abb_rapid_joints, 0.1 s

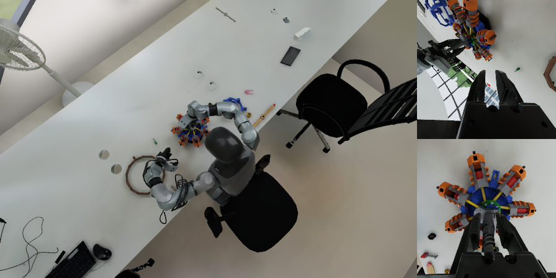R joints -90 -31 63 18 9 48 75, 324 -25 110, -1 26 -97, 100 4 1, 25. L joints -118 96 -125 -3 47 -38 18, 285 169 151, 42 -63 -65, 11 75 -66, 17. Camera -76 196 1235, 23 -20 -95, -68 -74 -1
T_ROB_R: MoveAbsJ [-90.1,-31.0,62.9,18.3,8.8,48.4,74.6], vmax, fine, tool0;
T_ROB_R: g_MoveTo 25.4;
T_ROB_L: MoveAbsJ [-117.6,96.3,-124.8,-3.2,46.6,-37.8,18.0], vmax, fine, tool0;
T_ROB_L: g_MoveTo 16.9;

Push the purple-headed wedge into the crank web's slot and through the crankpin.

T_ROB_R: MoveAbsJ [-92.1,-32.3,62.6,18.3,9.3,48.4,77.1], vmax, fine, tool0;
T_ROB_R: g_MoveTo 26.0;
T_ROB_L: g_MoveTo 17.2;
